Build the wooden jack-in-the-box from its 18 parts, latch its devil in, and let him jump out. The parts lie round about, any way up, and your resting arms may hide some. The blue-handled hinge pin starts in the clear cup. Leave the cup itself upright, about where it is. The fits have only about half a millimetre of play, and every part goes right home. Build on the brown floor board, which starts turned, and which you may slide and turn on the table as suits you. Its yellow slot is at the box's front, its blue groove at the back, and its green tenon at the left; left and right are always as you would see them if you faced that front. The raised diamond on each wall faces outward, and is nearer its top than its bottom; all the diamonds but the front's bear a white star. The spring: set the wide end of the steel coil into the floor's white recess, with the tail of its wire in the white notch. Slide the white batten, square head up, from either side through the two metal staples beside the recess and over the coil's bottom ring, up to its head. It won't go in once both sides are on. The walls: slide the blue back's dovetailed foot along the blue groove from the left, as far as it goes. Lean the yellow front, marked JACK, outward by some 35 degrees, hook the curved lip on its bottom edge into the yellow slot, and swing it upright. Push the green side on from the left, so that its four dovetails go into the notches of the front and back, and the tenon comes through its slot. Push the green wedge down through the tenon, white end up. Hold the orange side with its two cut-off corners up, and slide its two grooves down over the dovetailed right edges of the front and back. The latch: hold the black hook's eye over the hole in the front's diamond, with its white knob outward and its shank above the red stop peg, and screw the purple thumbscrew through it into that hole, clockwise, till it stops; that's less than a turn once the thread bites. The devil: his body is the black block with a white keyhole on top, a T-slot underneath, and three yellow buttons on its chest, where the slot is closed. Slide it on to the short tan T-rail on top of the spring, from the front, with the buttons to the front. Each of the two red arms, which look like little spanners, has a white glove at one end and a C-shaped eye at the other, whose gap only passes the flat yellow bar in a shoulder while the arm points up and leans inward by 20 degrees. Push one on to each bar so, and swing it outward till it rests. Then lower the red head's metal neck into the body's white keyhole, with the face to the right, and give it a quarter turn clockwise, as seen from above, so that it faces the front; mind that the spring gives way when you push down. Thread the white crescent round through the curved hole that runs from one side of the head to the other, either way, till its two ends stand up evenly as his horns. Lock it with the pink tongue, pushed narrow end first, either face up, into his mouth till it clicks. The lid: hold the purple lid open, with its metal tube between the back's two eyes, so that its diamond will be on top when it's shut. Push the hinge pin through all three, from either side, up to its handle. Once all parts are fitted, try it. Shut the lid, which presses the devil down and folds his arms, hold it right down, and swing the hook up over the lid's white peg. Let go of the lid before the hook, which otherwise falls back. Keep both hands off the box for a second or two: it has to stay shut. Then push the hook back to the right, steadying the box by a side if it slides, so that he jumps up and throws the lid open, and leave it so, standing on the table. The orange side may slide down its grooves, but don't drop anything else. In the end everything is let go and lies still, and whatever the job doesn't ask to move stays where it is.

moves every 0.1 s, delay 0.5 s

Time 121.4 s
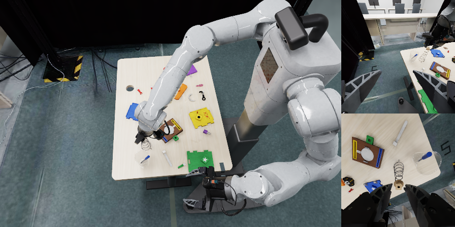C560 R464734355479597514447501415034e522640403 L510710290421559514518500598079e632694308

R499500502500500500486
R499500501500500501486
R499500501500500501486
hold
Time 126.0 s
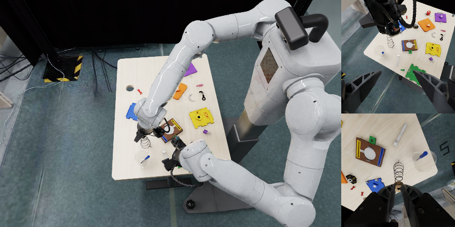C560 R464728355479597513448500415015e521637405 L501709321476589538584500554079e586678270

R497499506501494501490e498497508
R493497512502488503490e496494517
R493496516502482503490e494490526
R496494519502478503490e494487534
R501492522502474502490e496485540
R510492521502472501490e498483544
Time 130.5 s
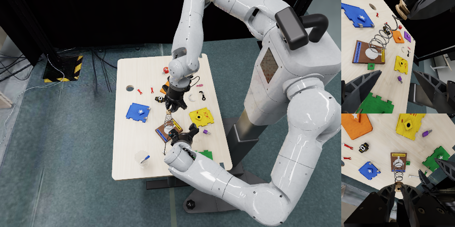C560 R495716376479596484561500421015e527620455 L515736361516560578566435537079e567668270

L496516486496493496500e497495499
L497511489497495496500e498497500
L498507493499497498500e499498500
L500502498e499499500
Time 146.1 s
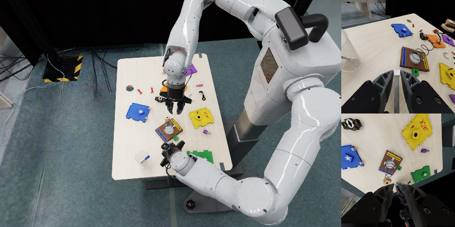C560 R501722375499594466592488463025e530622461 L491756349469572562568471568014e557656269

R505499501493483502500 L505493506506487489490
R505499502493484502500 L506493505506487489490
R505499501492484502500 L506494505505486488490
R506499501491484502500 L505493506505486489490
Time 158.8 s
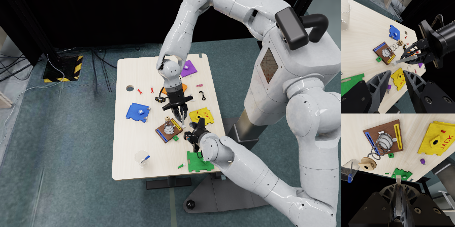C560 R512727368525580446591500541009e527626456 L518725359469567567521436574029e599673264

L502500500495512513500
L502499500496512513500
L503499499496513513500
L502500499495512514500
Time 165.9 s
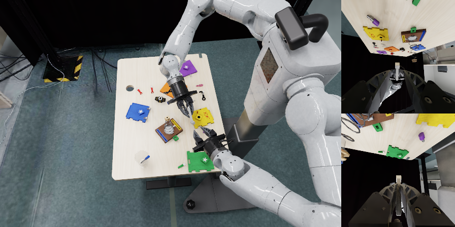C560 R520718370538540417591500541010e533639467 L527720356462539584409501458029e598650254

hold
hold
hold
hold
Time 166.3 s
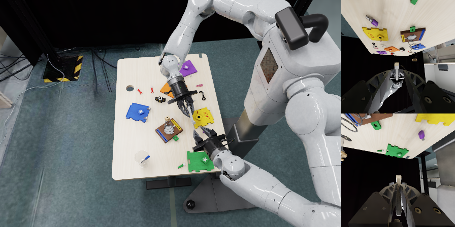C560 R521718370538538416591499541010e534639467 L527720356461539584409499458029e597651254

hold
L498502505
L496504509500501499500
L494505513
L492504512
L493503511
L495503507
L496502506
L496502505
L496502505
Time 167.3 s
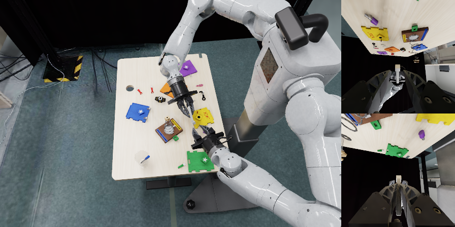C560 R521718370538538416591499541010e533640467 L526722360462539584409500459029e596654255

L497502504
L497501503
L497501503
L497502504
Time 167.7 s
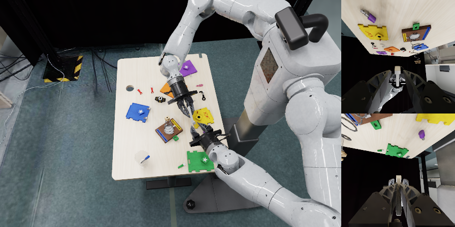C560 R521718370538538416591499541010e533640467 L524723363462539584409500459029e595658257

L497501503
L498500501500500499470
L498500500500500499470
L498499501500500500484
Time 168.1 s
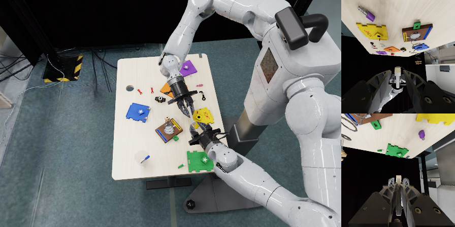C560 R521718370538538416591499541010e533640467 L524724365462539584409500459029e594660257

L499499501500500500486
L499499501500500500486
L499499501500500500486
hold
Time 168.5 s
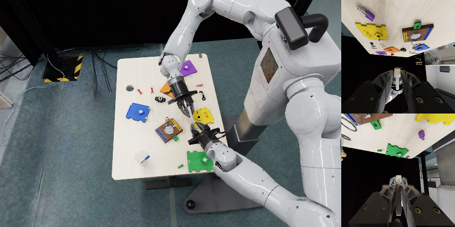C560 R521718370539538416591499541010e533640467 L523725366463539584409501459015e593661258

hold
hold
hold
R500499500500500500514
R500499500500500500510
R500500500500500500507
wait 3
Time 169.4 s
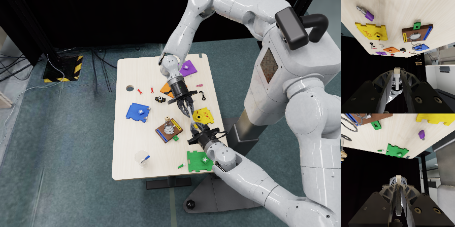C560 R521718370538538416591499541010e533640467 L523725366463540584409501459015e593661258

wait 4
R498498505
R496495510
R491492516
R489491520
R491484518
R495477514
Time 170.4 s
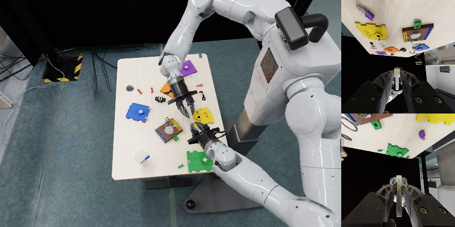C560 R521718370539538416591499541019e534639467 L523724366463540584409501459015e593661258

R502472506500500500481
R506471500500500500481
R505481499500500501493
R501493500
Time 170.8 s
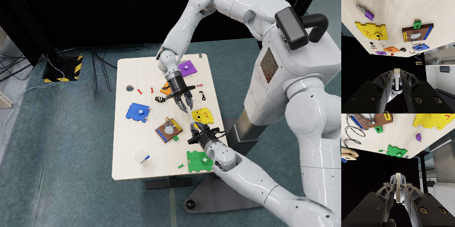C560 R518715376539538416591499542019e536637470 L523724366463540584409501459015e593661258

hold
hold
hold
L499501501e499501500
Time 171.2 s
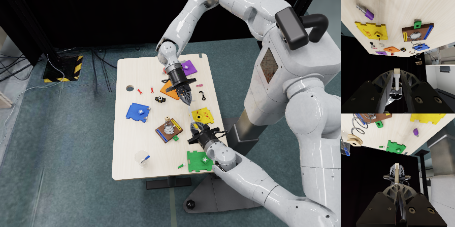C560 R519705378539538416591499542000e539633474 L523724366463539584409501459015e593661258

L495502504501498498490e495503502
L492504509501496494490e488505504
L490507514500495492490e481507506
L489510518499495490490e475507508
L491515520498496488490e469506509
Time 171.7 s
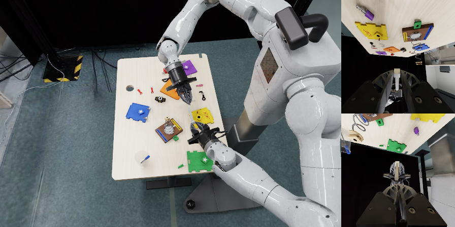C560 R519704378538538416591500541000e540632475 L523724366463540584409501459015e593661258

L493519519495497487490e463502511
L497525516491498486490e459497512
L502529510487500487490e456492513
L505532500482502488490e456485514
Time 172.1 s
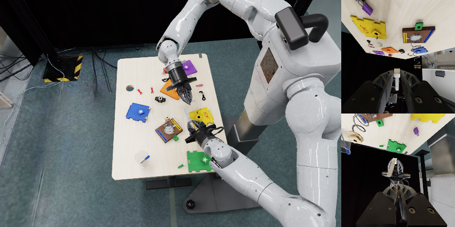C560 R519704378538538416591500541000e540632475 L519727370461543581413510453015e587663260

L505533488479503489490e457479515
L504531476477503491490e459474515
L501529464475503493490e464470515
L498523456475503495490e469469514
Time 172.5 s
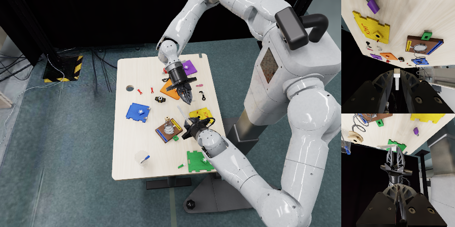C560 R519704378538538416591500541000e540632475 L517736376467558574419522446015e573663264

L494517452477502497490e475470512
L493511455480501499490e481473510
L494506463484500499490e487479508
L496503478491501499490e493487505
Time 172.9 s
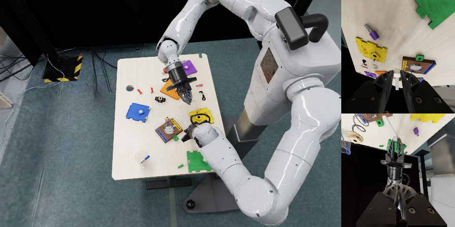C560 R519704378538538416591500541000e540632475 L519749370480582553421518441015e556655270

L497501491497501500490e497495502
L500501497
hold
hold
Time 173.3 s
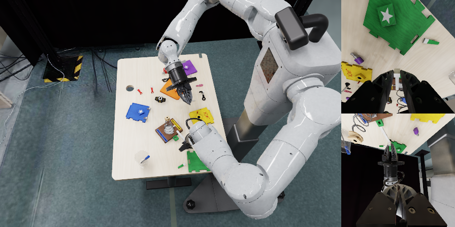C560 R519704378538538416591500541000e540632475 L517756352485595526421504439015e547645275

hold
hold
R499500499500501499500e500501500
R494500497500504497500e499501499
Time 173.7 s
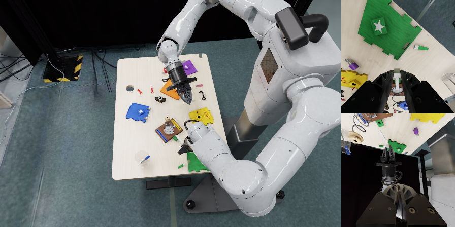C560 R519704378538538416591500541000e540632475 L516756348485597521420501439015e545642276

R486499493499509495500e499502499
R479500491499513493500e498504498
R475503490500516490500e497505497
R469505490501518487500e496506496
R464509491501521485500e495507495
R459512494501524484500e495507495
R458518498502524482500e495508494
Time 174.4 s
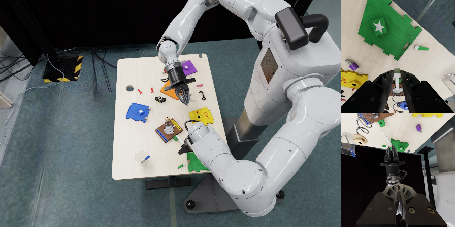C560 R515703376532536412594495533000e540632474 L516756348485597521420501440015e545642276

R459525504503525480500e495509494
R460529508504526479500e496510494
R465535512505525477500e496510494
R470539515505525475500e496511493
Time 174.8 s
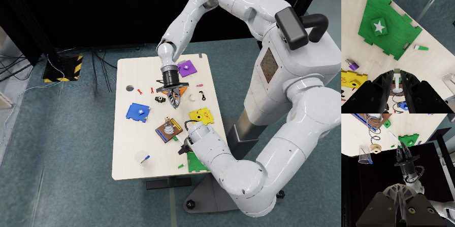C560 R500706373511532406597476504000e539635473 L516756348485597521420501440015e545642276

R476541517505524475500e496511493
R485543518504522474500e496512493
R493544518504520474500e497512493
R500544517504519474500e497512493
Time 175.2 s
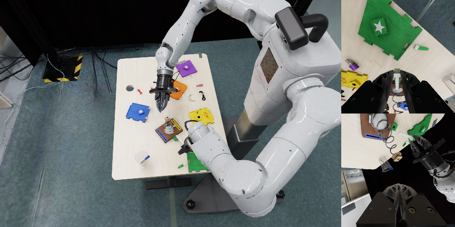C560 R483716376486538408580449467000e537638471 L516756348485597521420501440015e545642276

R506540515503517474500e497511493
R512537512502515475500e498511494
R516533510501513477500e498511494
R519528506500511478500e499510494
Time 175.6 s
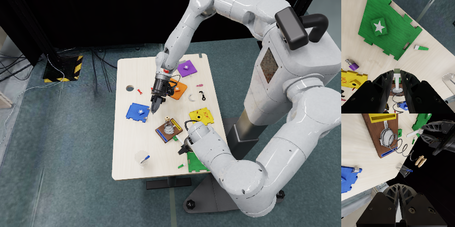C560 R474733384473552419539429441000e536642469 L516756348485597521420501440015e545642276

R519523504500509480500e499509495
R518519501500507483500e499508495
R515513499499506486500e499507496
R512509498498505489500e499506496
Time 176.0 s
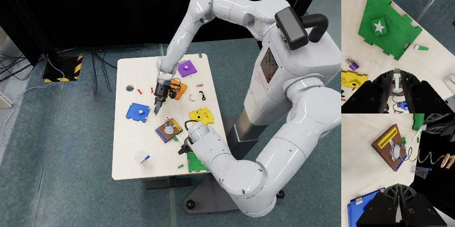C560 R477749390476565428495425434000e535646466 L516756348485597521420501440015e545642276

R509506498499503492500e499505497
R506505498500502495500e499503498
R501502498e500502499
R499500498
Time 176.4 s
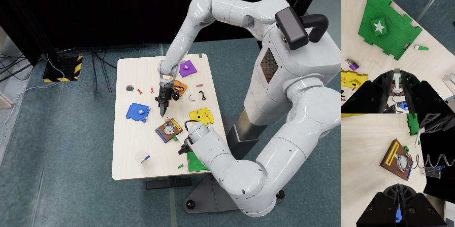C560 R485758392486571431467431436000e534650465 L516756348485597521420501440015e545642276

R499499498
R499499498
R499499498
R499499498
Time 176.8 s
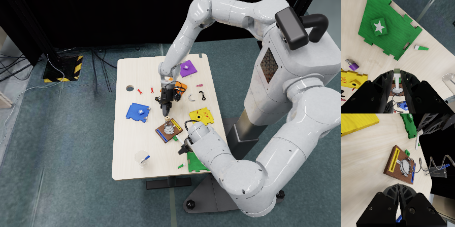C560 R488761392491571431457434438000e534651464 L516756348485597521420501440015e545642276

R499499498
R499499498
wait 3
R499503496 L498508502
R499506494 L497515504
R499505495 L499514503
R499506494 L498510504
R498507493 L496509506
R499507493 L496508507
R499506495 L497506505
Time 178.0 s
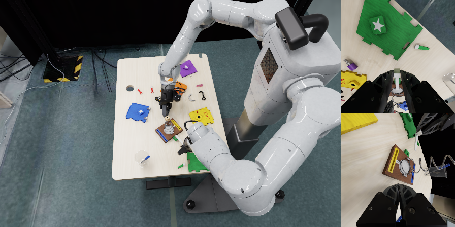C560 R488762391490571430457434439000e534652463 L516758348485597521420501440015e545643276

R499504496 L498504504
R499503497 L498502503
R498503497 L498500503
R498503497 L498500504
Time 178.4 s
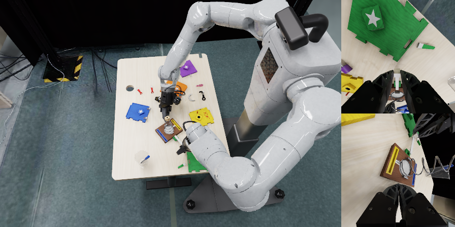C560 R488764388491571430457434439000e533654461 L515762350485597521420501440015e543646279

R499503496 L498500504
R499503497 L498501503
R499502498 L499501502
hold
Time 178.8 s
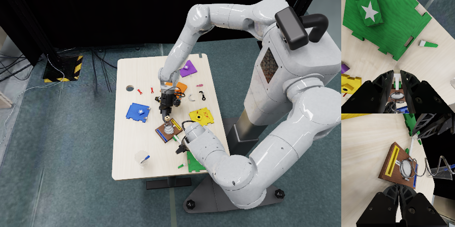C560 R488766387491571430457434438000e533655459 L514763351485597521420501440015e542647281

hold
hold
hold
hold
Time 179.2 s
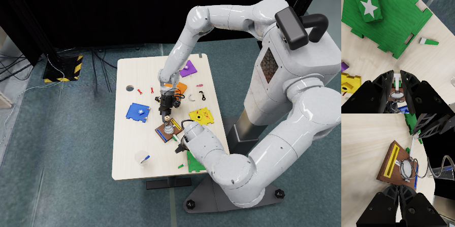C560 R487767386490571431457434438000e532656458 L513763352485597521420501440015e542647282

hold
hold
hold
L499499502499500500490
L497498503498500499490
L496498504
L497498503
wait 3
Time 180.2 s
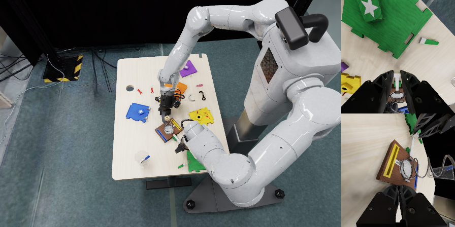C560 R487767386490571430457434439000e532657458 L513763352486597520420501439015e541647282

L498499502
L497499503
L496500504
L496500504
L496500506
L496499506
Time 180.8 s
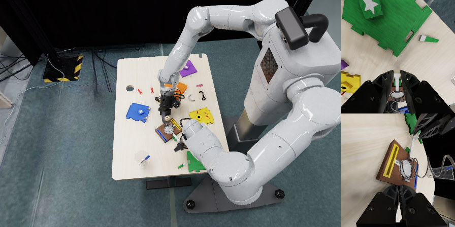C560 R487767386490571430457434439000e532657458 L512763353486597519420501440015e540647283

L495499506
L495499506
L495499506
L495499507
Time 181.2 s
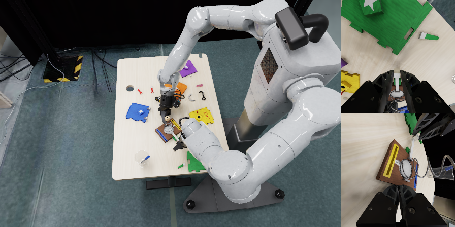C560 R487767386490571430457434439000e532657458 L511763354486597519420500440015e540647284

L496499506
L496499506
L496499506
L495499507
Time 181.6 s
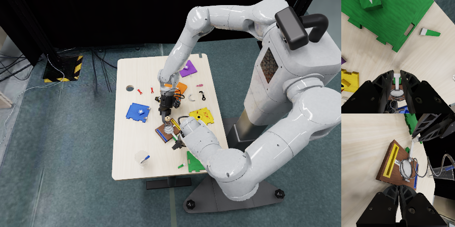C560 R487767386490571430457434439000e532657458 L510763356486597519420500440015e539647286

L496499506
L496499506
L496499506
L495499506
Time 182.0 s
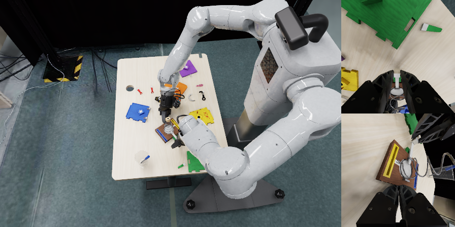C560 R487767386490571430457434439000e532657458 L509763357486597519420500440015e538648287

L496499506
L496499506
L496499506
L495499506
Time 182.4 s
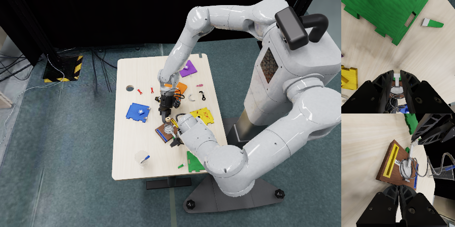C560 R487767386490571430457434439000e532657458 L508763359486597519420500440015e537648289

L495499506
L496500506
L496500506
L496499506
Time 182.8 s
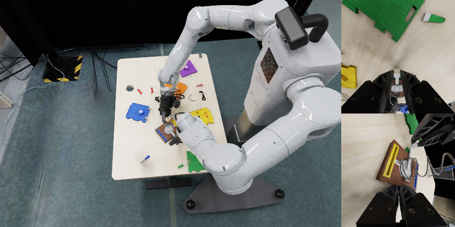C560 R487767386490571430457434439000e532657458 L507763360486597519420500440015e537648290

L496499506
L496500506
L496500506
L496500506
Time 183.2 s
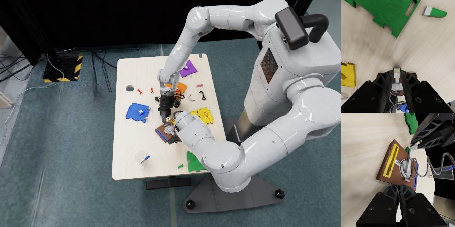C560 R487767386490571430457434439000e532657458 L505763362486597519420500440015e536649292

L497500505
L497500505
L497500505
L496500506
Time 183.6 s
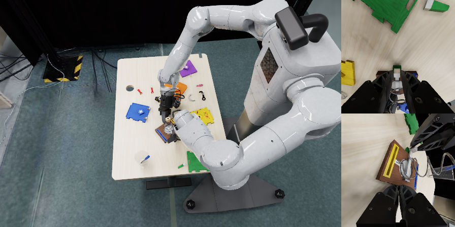C560 R487767386490571430457434439000e532657458 L504763364486597519420500440015e535649293

L496500506
L496500507
R501500498 L495500507
R502499497 L495500508
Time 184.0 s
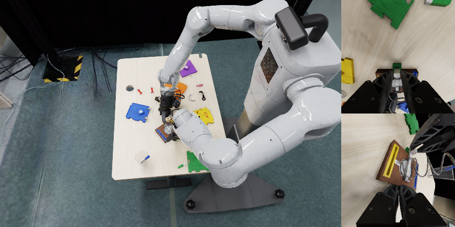C560 R487767386490571430457434439000e532657458 L503763365486597519420500440015e535649295

R503499497 L500500500500500500490
R504499496 L500500500
R504499495
R503500496
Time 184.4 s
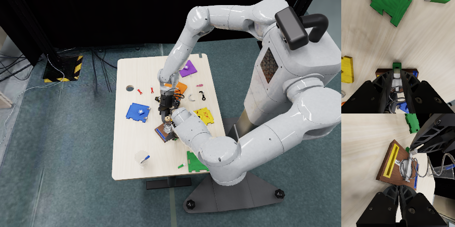C560 R487767386490571431457434439000e532656458 L502763366487597518420500440015e534650296

R503500496
R503499496 L498500503
R503499496 L497500504
R503500496 L496500506
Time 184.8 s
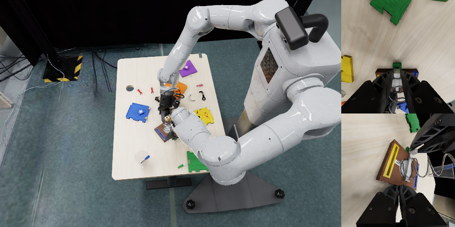C560 R486767387489572431457434438000e532656458 L502763366487597518420501440015e534650296

R503500496 L500500500500500500490
R503499496
R504499496
R503500496
R503500496
